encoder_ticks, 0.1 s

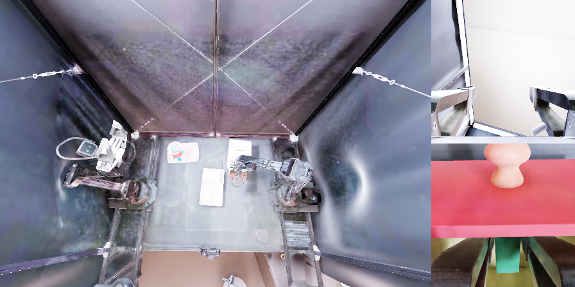R joints -27 8 28 -1 53 -110, 163 -159 45, 0 -2 -100, 11 99 -1, 18. L joints 0 -45 20 -16 -52 4, 62 313 752, 25 -22 94, -96 7 27, 64. Camera -202 0 1256, 42 -1 -91, 1 -100 1
1746,2143,2370,2042,2648,798,18,2048,1533,2273,1866,1453,2099,64

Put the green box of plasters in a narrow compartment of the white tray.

1746,2143,2370,2042,2648,798,6,2048,1533,2273,1866,1453,2099,64
